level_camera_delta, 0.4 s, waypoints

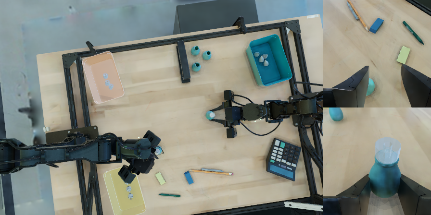R 205 983 30, -88 47 -4, -5 -1 100, 28. L -38 889 -144, 57 73 -38, -58 2 -82, 37. Camera 1009, 0 100 6, 100 0 0

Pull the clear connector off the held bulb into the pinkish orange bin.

R500500500500500500487 L601505576489452476501
